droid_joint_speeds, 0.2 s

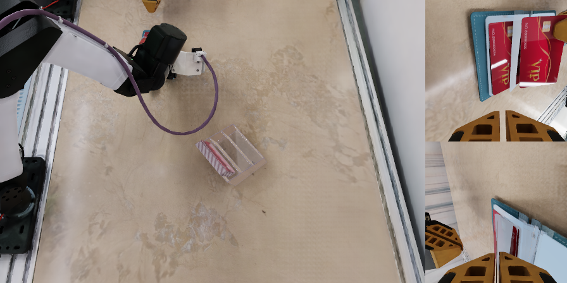R joints 40 115 54 21 -36 65, 294 70 49, 10 85 -52, -9 -51 -86, 0. L joints -2 97 53 -51 42 6, 251 184 63, -9 -66 -75, -11 -74 66, 0. Camera 382 -537 753, 2 44 -90, 100 -3 1

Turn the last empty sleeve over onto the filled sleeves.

[0.00, 0.01, 0.00, 0.00, -0.01, 0.00, 1.00, 0.00, -0.03, -0.01, 0.04, -0.01, -0.02, 1.00]
